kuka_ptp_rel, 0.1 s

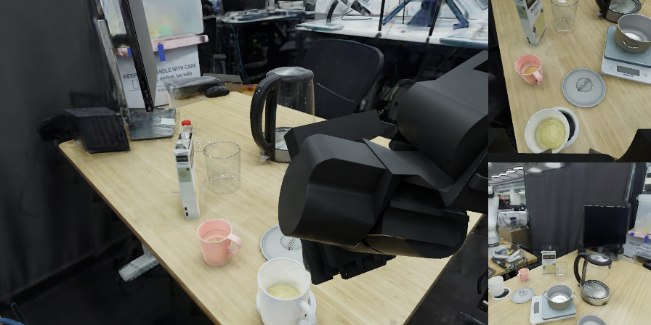R joints 51 120 96 -50 47 65, 356 281 141, 69 -31 -65, -38 -92 4, 43. Camera 207 536 443, 66 -57 -50, -67 -74 -4

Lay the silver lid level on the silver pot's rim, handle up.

PTP_REL {A1 -1.82, A2 2.01, A3 3.33, A4 -2.46, A5 -0.42, A6 1.38}
GRIP(44.4)
